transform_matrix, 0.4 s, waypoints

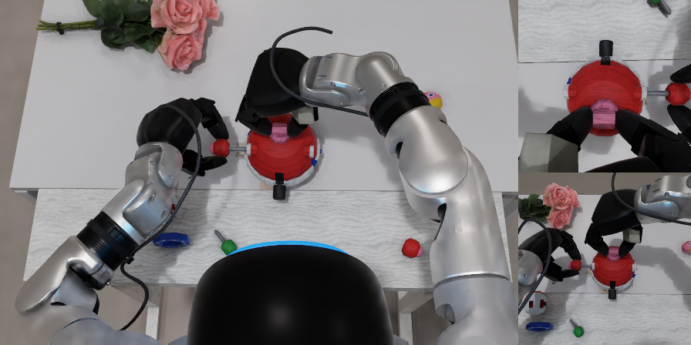R 337 14 116, -14 -3 -99, 7 100 -4, 18, tips -8 64 126, -12 91 123, -48 36 55. L 328 100 78, -4 -64 -77, 100 -6 0, 23, tips 18 68 124, 18 98 128, 51 47 52. Camera -1 2 845, 35 5 -93, -1 -100 -6
right matrix: -0.989 0.067 -0.135 0.337 0.071 0.997 -0.026 0.014 0.133 -0.035 -0.990 0.116; gripper: 0.018; thumb: -0.008 0.064 0.126; index: -0.012 0.091 0.123; middle: -0.048 0.036 0.055
left matrix: 0.049 0.998 -0.036 0.328 0.766 -0.061 -0.640 0.100 -0.641 0.003 -0.768 0.078; gripper: 0.023; thumb: 0.018 0.068 0.124; index: 0.018 0.098 0.128; middle: 0.051 0.047 0.052

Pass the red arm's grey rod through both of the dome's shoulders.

right matrix: -0.988 0.065 -0.138 0.338 0.070 0.997 -0.032 0.013 0.136 -0.041 -0.990 0.116; gripper: 0.000; index: -0.013 0.091 0.123
left matrix: 0.067 0.997 -0.028 0.328 0.780 -0.070 -0.622 0.089 -0.622 0.020 -0.783 0.079; gripper: 0.000; index: 0.018 0.099 0.128
